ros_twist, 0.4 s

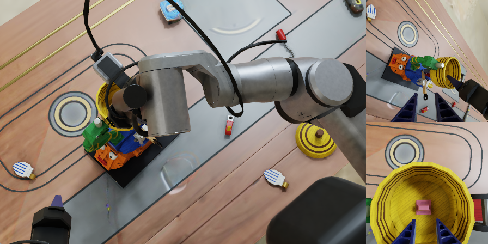R 513 26 238, 48 6 -87, 13 -99 1, 24. L 396 247 365, 70 -34 -63, 38 -57 73, 22. Camera 142 183 1201, 26 -21 -94, -63 -78 0

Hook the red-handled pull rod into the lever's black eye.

right_twist: {linear: {x: -0.018, y: -0.004, z: 0.041}, angular: {x: 0.00, y: 0.00, z: -0.01}}
right_gripper: {position: 0.023}
left_twist: {linear: {x: 0.000, y: 0.000, z: 0.000}, angular: {x: 0.00, y: 0.00, z: 0.00}}
left_gripper: {position: 0.021}
